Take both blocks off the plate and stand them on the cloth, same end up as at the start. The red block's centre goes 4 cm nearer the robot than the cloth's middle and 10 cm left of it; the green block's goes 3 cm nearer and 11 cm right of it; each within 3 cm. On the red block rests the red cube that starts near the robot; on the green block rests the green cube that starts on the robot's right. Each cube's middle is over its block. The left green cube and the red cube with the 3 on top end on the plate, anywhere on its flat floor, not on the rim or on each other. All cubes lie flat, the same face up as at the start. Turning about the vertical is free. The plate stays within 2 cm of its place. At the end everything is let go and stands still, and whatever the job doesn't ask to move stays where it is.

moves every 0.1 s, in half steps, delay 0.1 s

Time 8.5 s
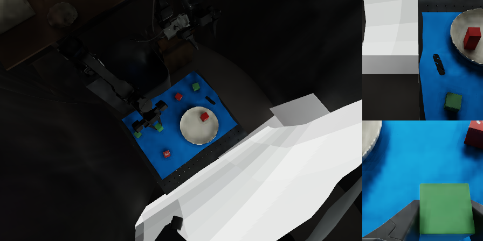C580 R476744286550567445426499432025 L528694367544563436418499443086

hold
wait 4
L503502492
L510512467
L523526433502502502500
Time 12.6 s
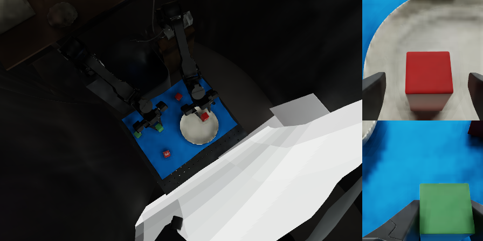C580 R476749286550566445426499432025 L532748302539567437416499447054

R500510500 L503506494
R500510500 L503506494
R498510502 L503506494
R498510502 L503504494
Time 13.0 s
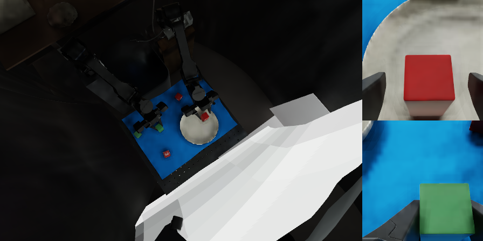C580 R476750286550566444426499432025 L532750301539567437416499447054

R498508502 L504506496
R498504502
R498504500
R498504502
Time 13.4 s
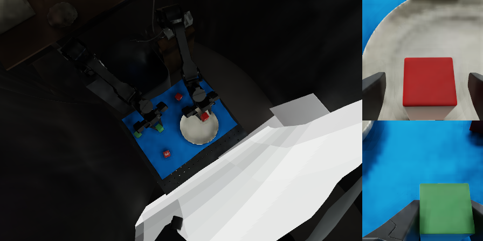C580 R476751286550566444426499432025 L533750301539567437415499447054

R498504502
R498506502
R498504500
R498504500
R500504500
R500504502
R498504502
R498504502
R498506502
R498504502
hold
R498504502
R498504502
R500504500
R500504500
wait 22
R500500500500500500528 L498498500500500500462
R500500500500500500528 L500498502500498500462
R500500500500500500521 L500498500500498498477
L500498500500500500491
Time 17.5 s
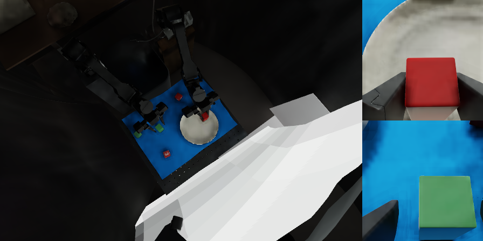C580 R475752286550567445426499432053 L533750301539567437416499446025

R502494500 L502498500500500500491
R502494500 L500498498498500500491
R500482500 L500486498
R500470498 L498476500
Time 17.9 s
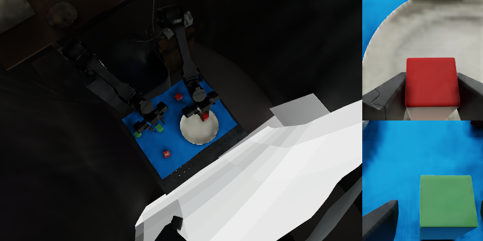C580 R475752287549567445426499432053 L533750301539567438416500446025

R502462500 L498466500
R502464500 L498466500
R502464500 L500468500
R500462498 L500468500
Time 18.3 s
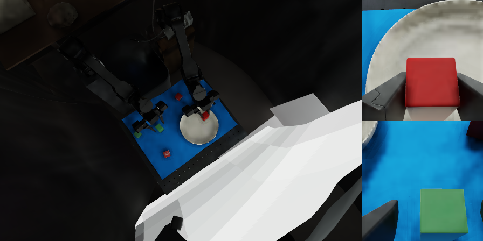C580 R475746286549567445426499432053 L533744301539567437416500446025

R500462498 L500466500
R502476500 L500478500
R502486498 L500490500
R502494500
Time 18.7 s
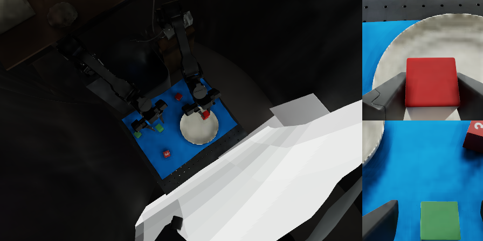C580 R475741286550567445426499432053 L533740301539567437416499446025

R502494500
R500494500
R500494498
R500496498
R502494500
R502492500
R502494500
R502494498
R502492498
R500496498
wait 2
R502496500
R502496502 L496500504500504500490
L486502518502512500490
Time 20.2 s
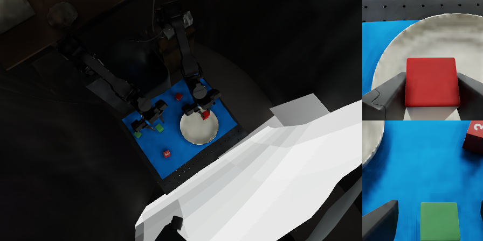C580 R475741286550567445426499432053 L532740301539567437415499447025

L471502533502520500490
L459504547504528500490
L452506558502534500490
L447510564502536498490
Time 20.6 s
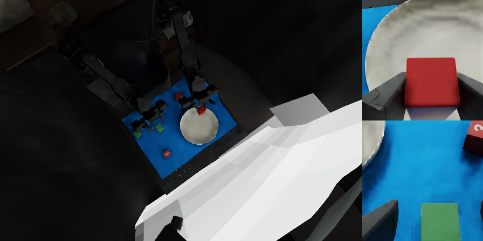C580 R476741286550567445427499432053 L525740310527568432407499463025

L448512562500532498490
L457510553500526498490
L474506535500516500490
L490502515500508500490
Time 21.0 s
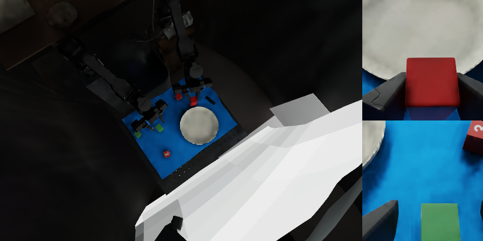C580 R476741286550567445427499432053 L516741320514568428402499480025

hold
hold
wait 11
R501502494
R508502479504506500500
